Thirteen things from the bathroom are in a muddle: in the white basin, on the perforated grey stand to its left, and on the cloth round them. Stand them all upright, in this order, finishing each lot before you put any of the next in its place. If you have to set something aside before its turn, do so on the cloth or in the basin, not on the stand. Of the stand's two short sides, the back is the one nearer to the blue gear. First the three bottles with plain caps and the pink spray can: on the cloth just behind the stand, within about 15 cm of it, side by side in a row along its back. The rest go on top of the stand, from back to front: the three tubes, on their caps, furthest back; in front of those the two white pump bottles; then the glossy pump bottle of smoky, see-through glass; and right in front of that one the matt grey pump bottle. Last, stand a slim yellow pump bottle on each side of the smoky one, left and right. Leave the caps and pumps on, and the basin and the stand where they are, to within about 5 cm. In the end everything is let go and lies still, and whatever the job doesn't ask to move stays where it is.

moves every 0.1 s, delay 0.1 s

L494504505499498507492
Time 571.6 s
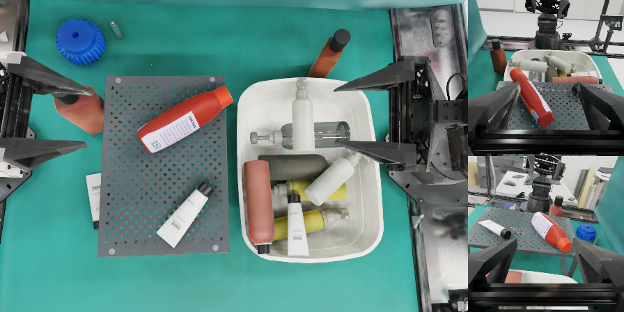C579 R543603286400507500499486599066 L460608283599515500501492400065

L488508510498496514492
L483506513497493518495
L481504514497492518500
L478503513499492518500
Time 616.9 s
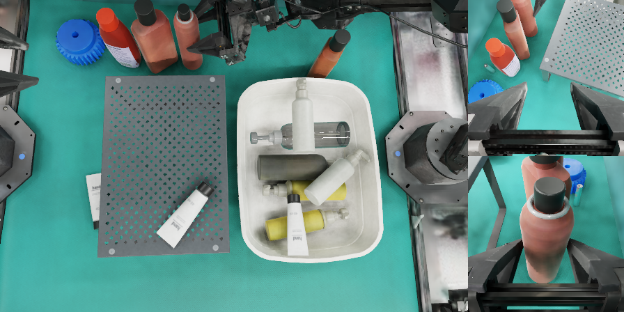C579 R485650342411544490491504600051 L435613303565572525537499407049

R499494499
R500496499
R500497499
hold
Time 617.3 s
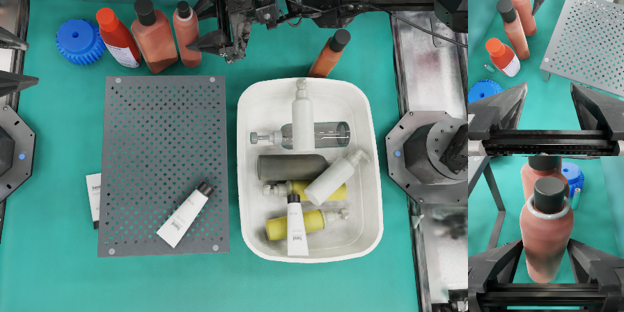C579 R485648342410543491491503600051 L435613303565572525537499407049

hold
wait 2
R501503499502500500490
R501503497503500500490
R501506496503500500490
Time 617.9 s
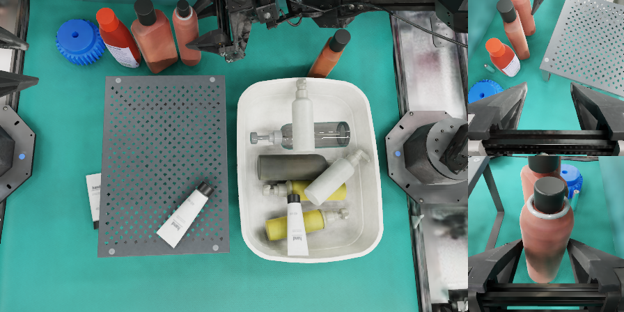C579 R485648343410542492492501600051 L435613303565572525537499407049

R501507493504500500490
R501510494
R501511494
R502510497
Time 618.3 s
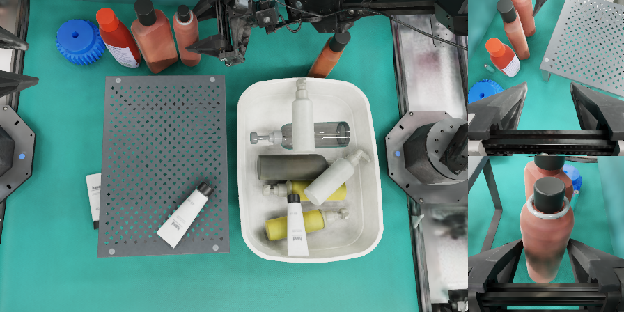C579 R484649342409542494492496600051 L435613303565572525537499407049

R502513497
R502516497
R502516496
R502520496497499498490
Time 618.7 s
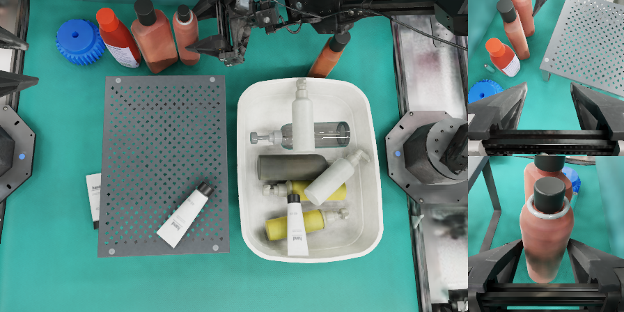C579 R484648342409541495492494600051 L435613303565572525537499407049

R502523497497500498490
R502523496498500497490
R503520497497500497490
R503518496497499497490
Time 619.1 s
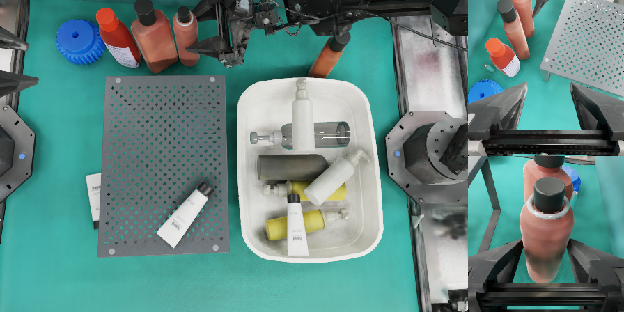C579 R484649342409540495492494600051 L435613303565572525537499407049

R503519496497499497490
R502517496498499497490
R503517496498499497490
R503513498
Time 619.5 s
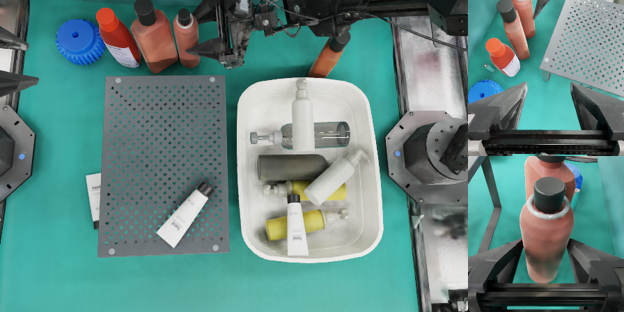C579 R484651341409541494492495600051 L435613303565572525537499407049

R501508498
R502507499
R501506499
R500500500500500500490
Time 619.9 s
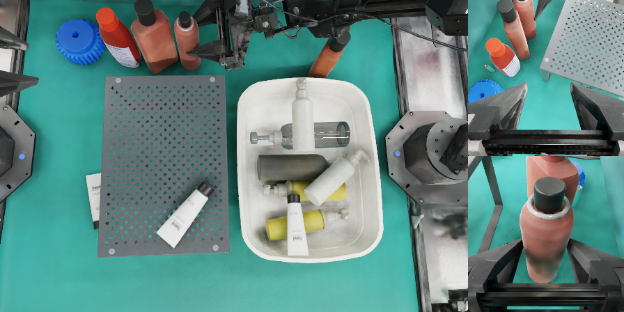C579 R485652341409541494491496600051 L435613303565572525537499407049

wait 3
R500500500500500500516
R500500500500500500516
R500500501500500500514
hold
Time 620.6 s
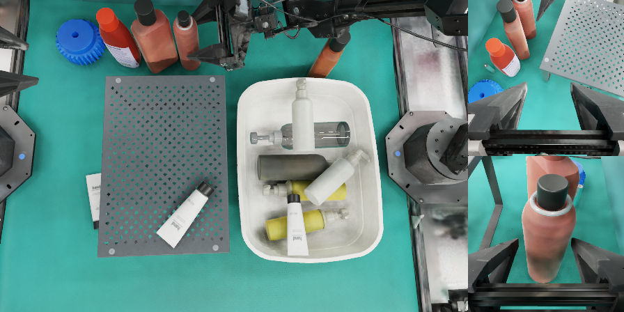C579 R485653341409542493491496600064 L435613303565572525537499407049

hold
R500498501
hold
R509495501
R518491501
R526485503
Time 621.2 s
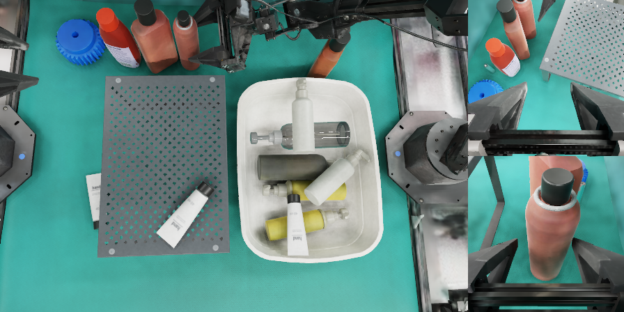C579 R486654340410543492490497599065 L435613303565572525537499407049

R530477506
R530472505502500502490
R529469503503499501490
R530459498505497501494
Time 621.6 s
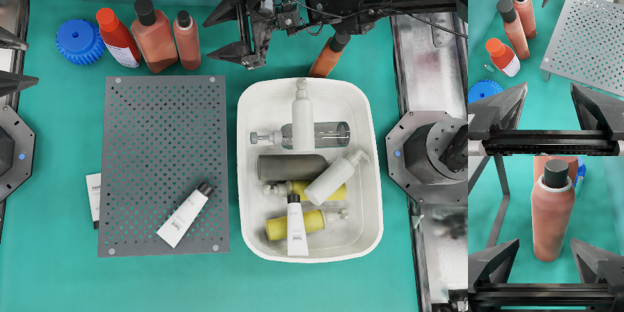C579 R496649340410543492490497599059 L435613303565572525537499407049

R533453495506496500500
R536458496505498501500
R538467499503499501500
R532478500
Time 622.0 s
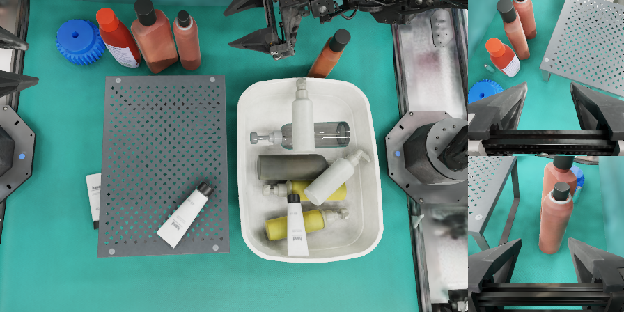C579 R507636338410543491487493599056 L435613303565572525537499407049

R534482502500501501500
R537486501499502502500
R540487502498503502500
R541488502499503501500
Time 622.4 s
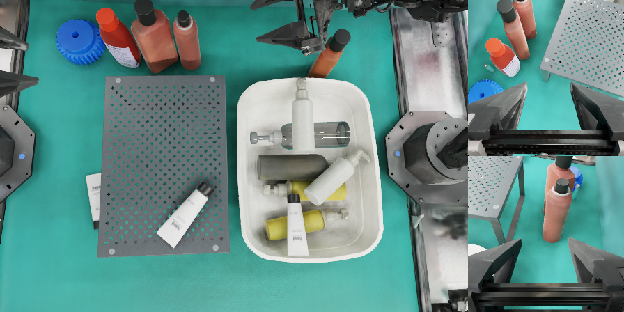C579 R519631338410542491487494599056 L435613303565572525537499407049

R542489502
R541490501500502499500
R542492501501503498500
R542495500501503497500
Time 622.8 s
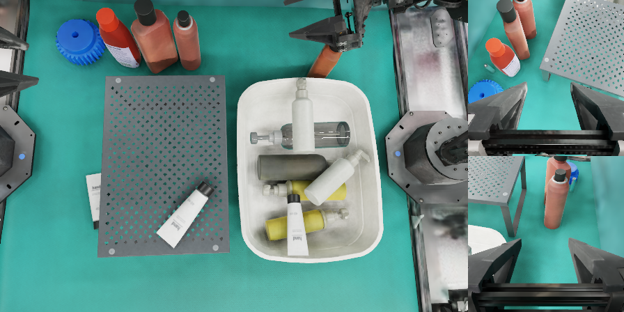C579 R533627338410542493490495599056 L435613303565572525537499407049

R541496501501502497500
R542499500500502496500
R543502499500502496500
R541503498499502496500
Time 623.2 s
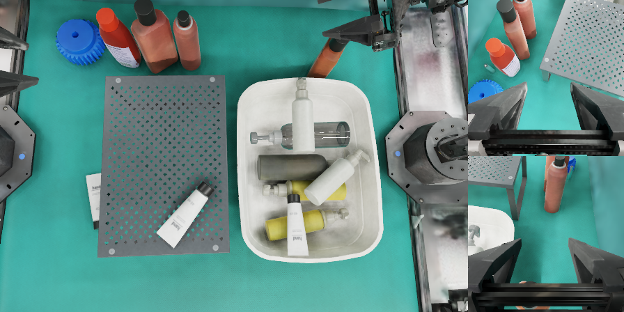C579 R548625337411546495492494599056 L435613303565572525537499407049

R538506498498503496500
R534509498497504496500
R529508498497504497500
R521507499497503498500
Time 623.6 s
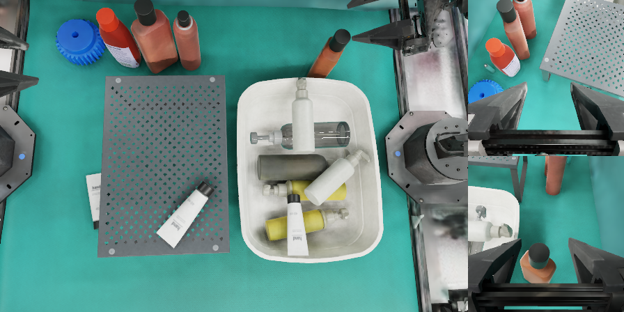C579 R560627336413550498495496600056 L435613303565572525537499407049

R513510499497502499500
R508513499497503499500
R506515500497503499500
R505514501498502499500
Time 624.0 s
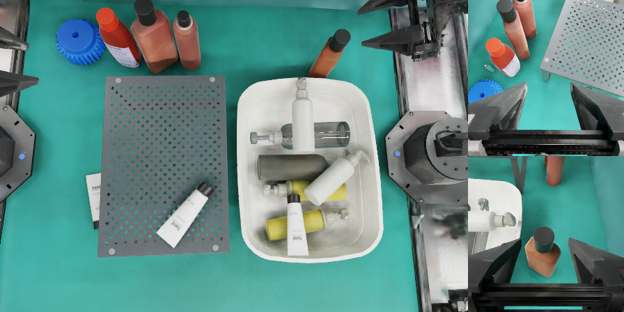C579 R565629335414551499498499600056 L435613303565572525537499407049

R504513501498502499500
R504512502497502499500
R504513501497502499500
R504513502498502499500
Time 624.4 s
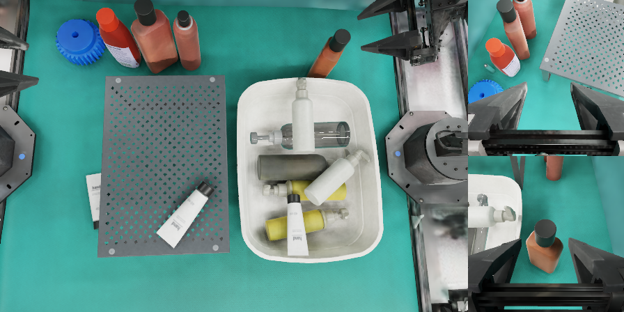C579 R566632335415552499499500600056 L435613303565572525537499407049

R503510502
R502507502
R502505502
R502505502
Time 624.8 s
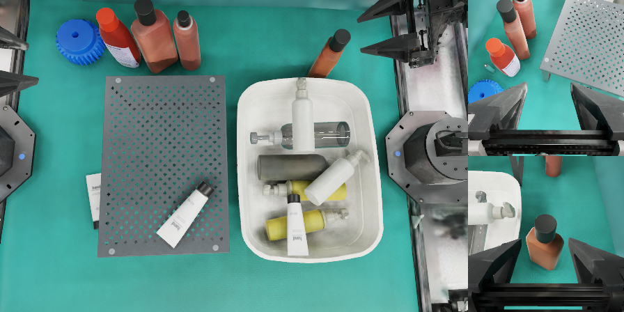C579 R567634335415553500500501600056 L435613303565572525537499407049

R501504502
R501505502
R501503501
hold
hold
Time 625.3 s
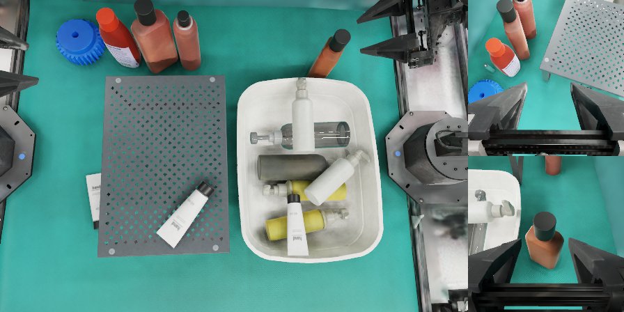C579 R567635335415553500501502600056 L435613303565572525537499407049

hold
hold
R496503500500501500500
R492507499
R489509499499502500500
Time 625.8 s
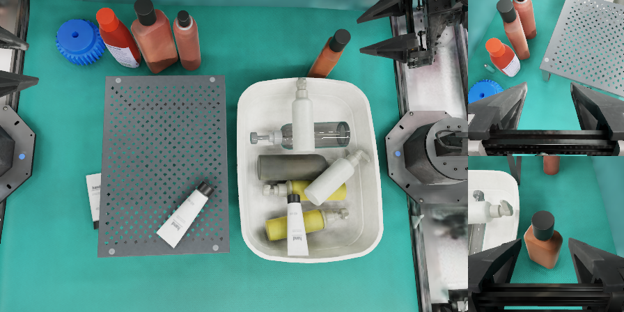C579 R567636336415553501502502600056 L435613303565572525537499407049

R486509498
R484509498
R484508498
R487507499
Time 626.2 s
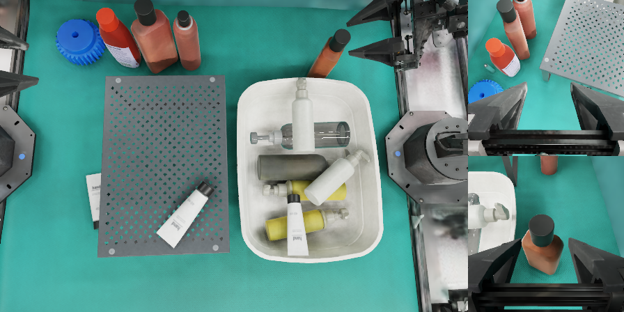C579 R563639336415552502504503600056 L435613303565572525537499407049

R488506498
R490505498
R490505498
R491504499
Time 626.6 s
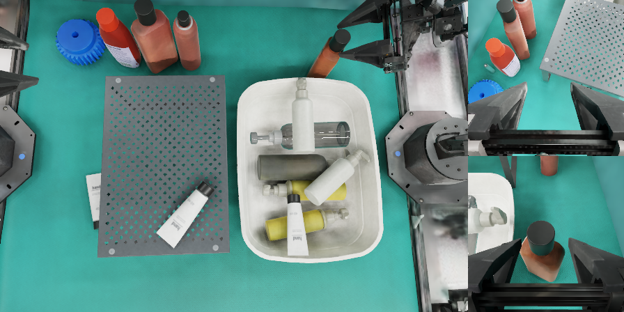C579 R559641336415552502504503600056 L435613303565572525537499407049

R491504497
R492503497
R493503497
R496501498500499500460
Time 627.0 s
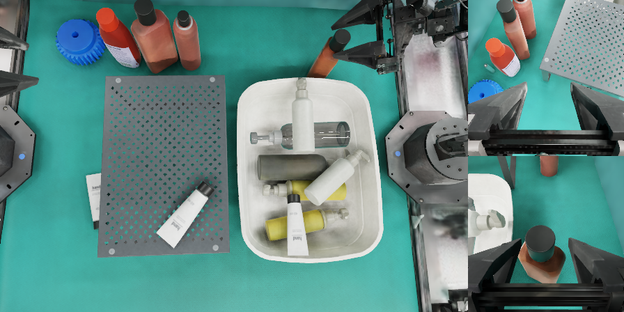C579 R557642336415552502504503600056 L435613303565572525537499407049

R497500497500499500460
R498500497500499500460
R498500498500499500472
R498499498500499500472
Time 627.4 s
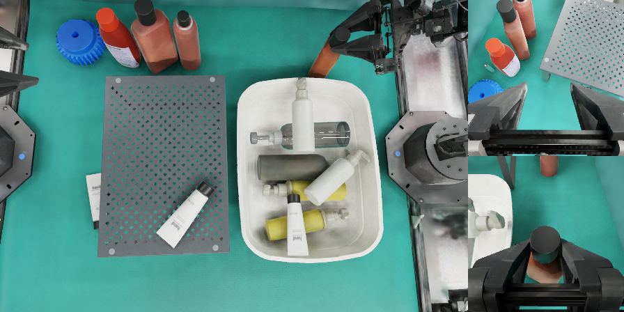C579 R557643336415552502505503600029 L435613303565572525537499407049

R498500497500499500472
R498500498
hold
hold
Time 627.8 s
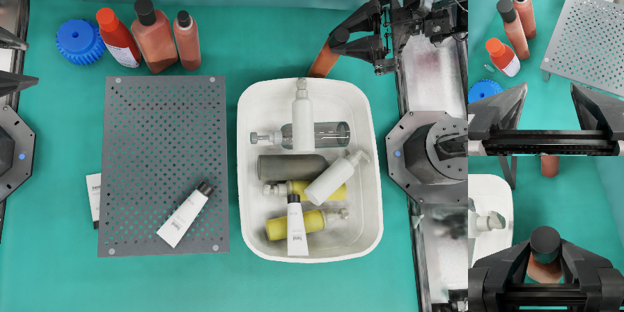C579 R556643336415552502504503600029 L435613303565572525537499407049

hold
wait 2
R499487499
R498473499501499500490
R496462503504498500490
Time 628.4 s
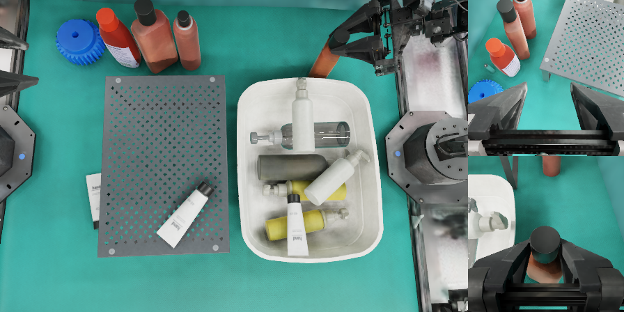C579 R556642335415553501504505600029 L435613303565572525537499407049

R495458509506498500490
R489462517509497499490
R483468523512496499490
R472473522510495500490
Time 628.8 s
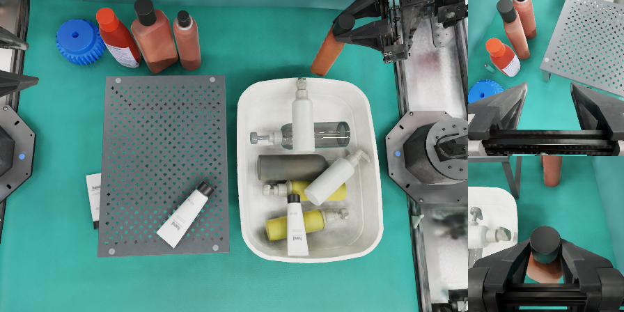C579 R554631337416555500500500600029 L435613303565572525537499407049

R464478518507495500490
R459483510501496501490
R457486503498497502490
R458487500496497502490
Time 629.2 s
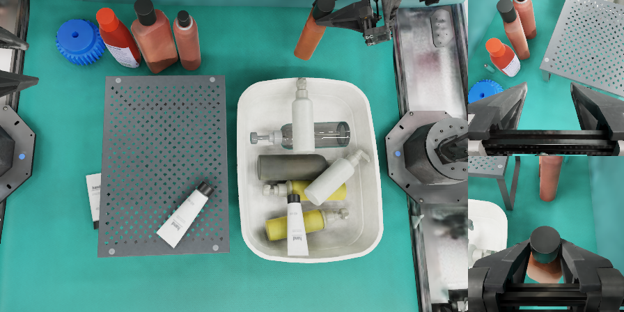C579 R542627340417556497494496600028 L435613303565572525537499407049

R458489501497498502490
R457490502499498502490
R456490503
R469490504
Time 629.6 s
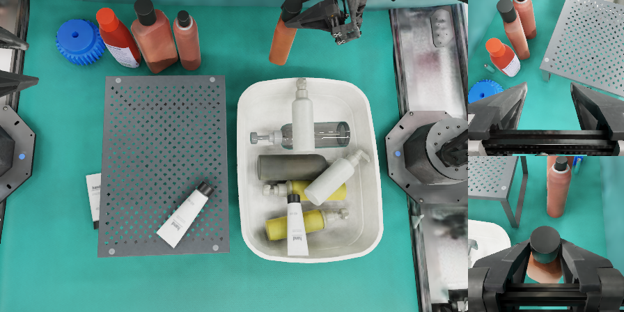C579 R528627338418556490489501599028 L435613303565572525537499407049

R469492503501499502490
R465494503500499502490
R458495501499499502490
R456497502500500503490
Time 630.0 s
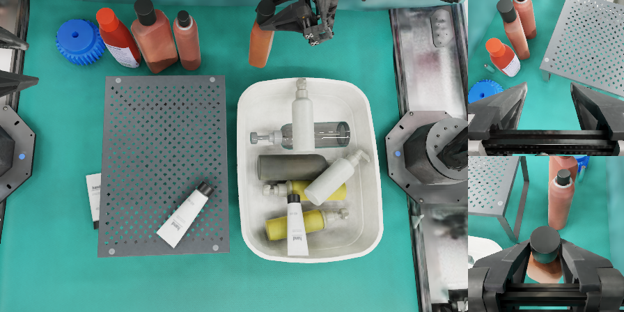C579 R517628338418557487487503599028 L435613303565572525537499407049

R458498507501502504490
R466496510501503504490
R476499511502503504490
R484500511502503504490
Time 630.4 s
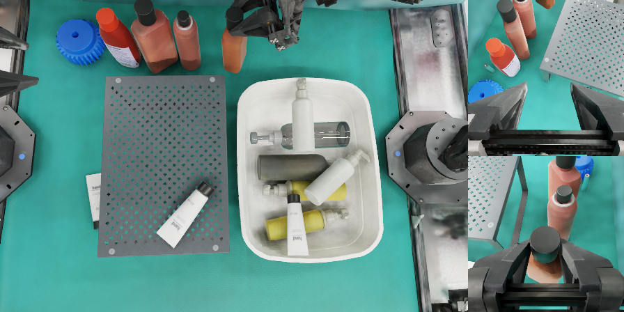C579 R504633337418556487487505599028 L435613303565572525537499407049

R488501510502503504490
R490499510502502504490
R490496509503502504490
R492495508503501504490
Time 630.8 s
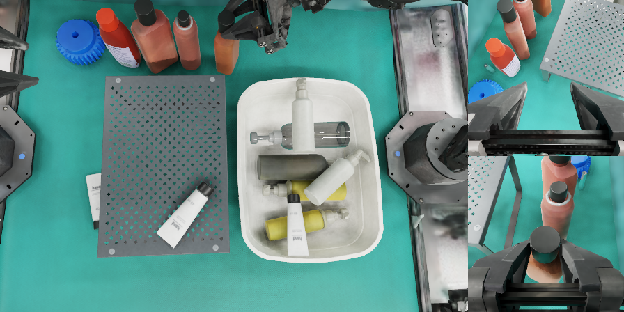C579 R502638339418555488489505599028 L435613303565572525537499407049

R492493507502501504490
R492493507502501504490
R492493506502501503490
R492491507503502503490
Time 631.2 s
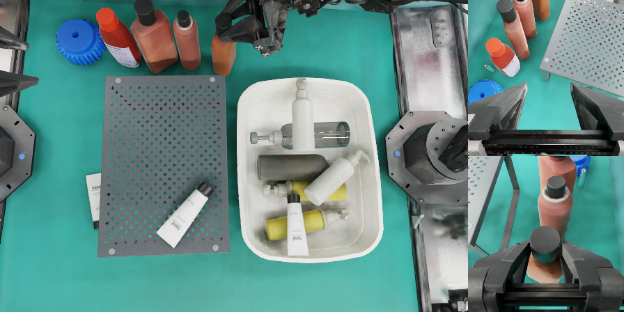C579 R500641340417555488489505599028 L435613303565572525537499407049

R494488506503501503490
R495485506503501504490
R495486506502501504490
R496486506502501503490
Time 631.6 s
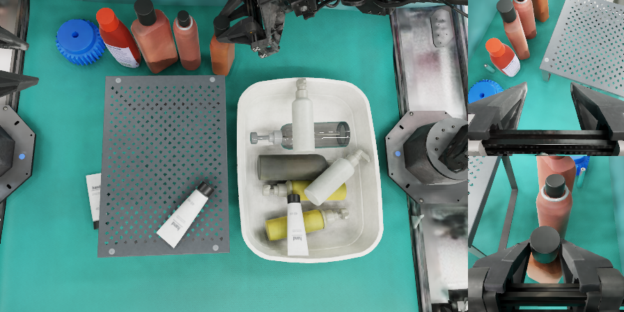C579 R500642340417555489490505599028 L435613303565572525537499407049

R496486506502501503490
R496488505502500503490
R498490503
R499492502
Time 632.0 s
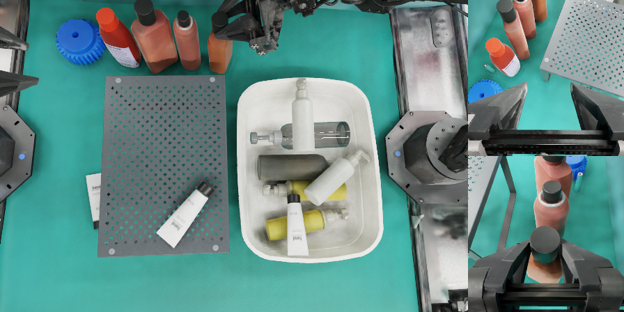C579 R499640341416554490490504599028 L435613303565572525537499407049

R500494502
R500495502
R501496501
R501496500
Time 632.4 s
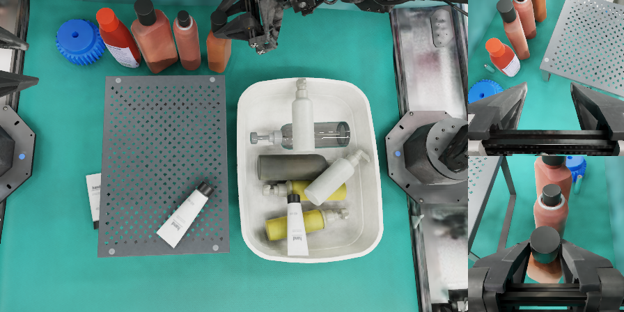C579 R498640341416553490490503599028 L435613303565572525537499407049

R501497502
R501497502
hold
hold
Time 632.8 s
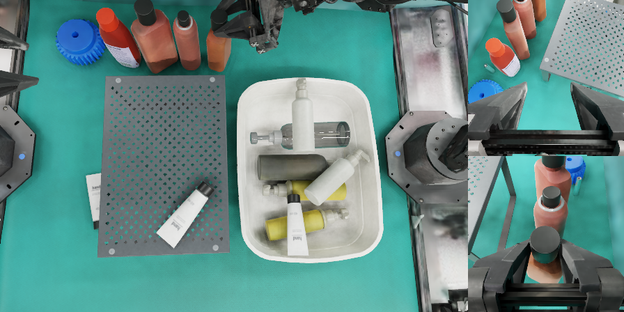C579 R498639341416553490490503599028 L435613303565572525537499407049

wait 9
R501503499
R502506498501500501490
R503507498
R504512497
R504514497
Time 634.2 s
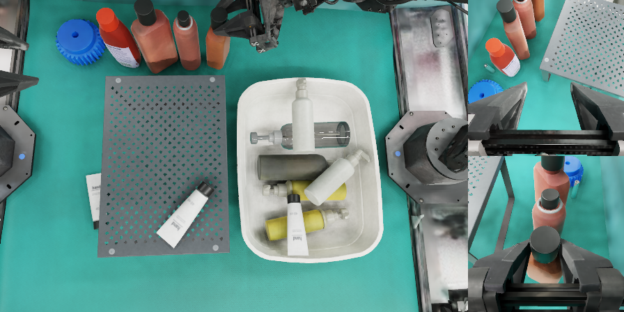C579 R498638341414551491490500599028 L435613303565572525537499407049

R503514498
R503516498
R503519497498500497490
R504520497498500497490
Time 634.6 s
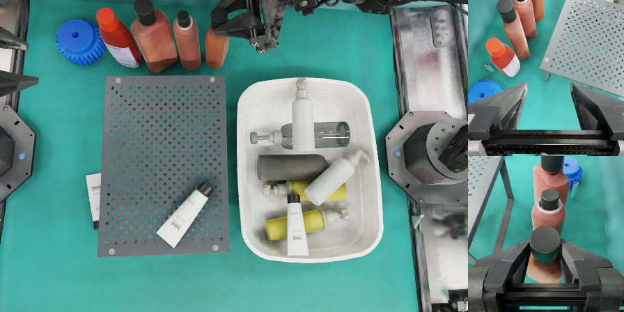C579 R498638341414550492490499599028 L435613303565572525537499407049

R504523497497500497490
R504525497497500497490
R503524497497501497490
R504521496496501497490
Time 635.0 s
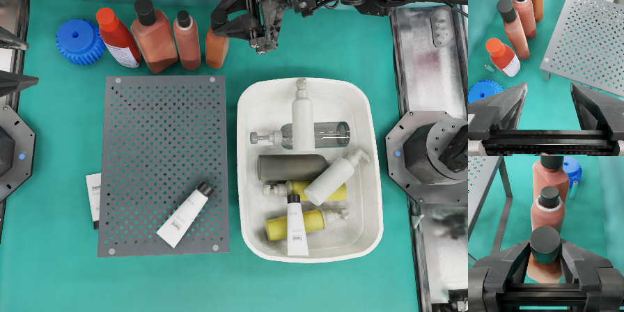C579 R498639342414550492490498599028 L435613303565572525537499407049

R503519496496500496490
R504519496497500496490
R503519496497500496490
R503517496497500497490
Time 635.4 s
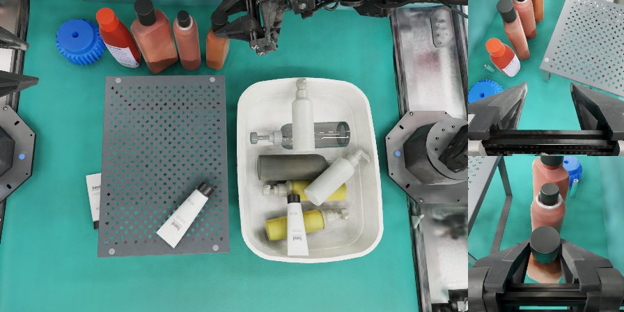C579 R498640342414550492490498599028 L435613303565572525537499407049

R503514496497500497490
R501507497
R501507497
R502507498
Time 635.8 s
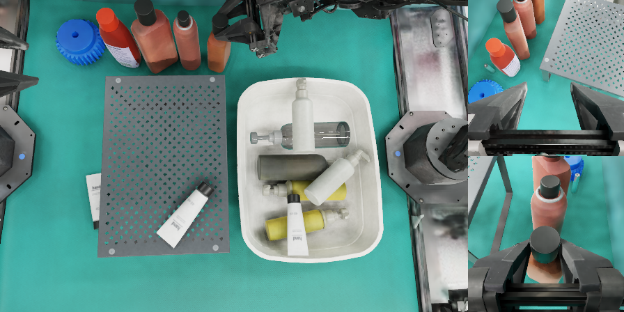C579 R499642341414551492490500600028 L435613303565572525537499407049

R500500500500500500490
R500500500
hold
R500502499
R500501500500500500518 L504511490498503503483
R501501500500500499518 L507522481497507507483
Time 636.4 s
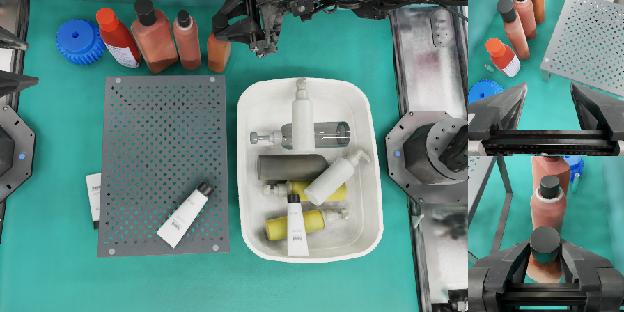C579 R499643341414551492491501600029 L436613303565572525537499407046

R500501499500500499515 L507523481497507507490
R505496500 L506527480497507508500
R511491501 L506531478497507509500
R513489502 L506530477497508509500
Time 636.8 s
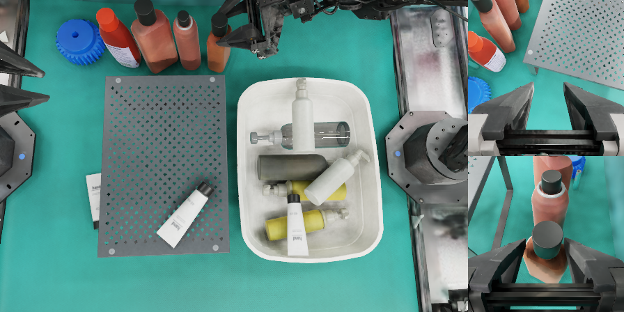C579 R500644341415552491490501600045 L438620296561577517530497405033

R517482504 L505530476498508509500
R520479505 L504531475498507509500
R519479504 L503530474499507508500
R518479502502502502500 L501530473499507508500
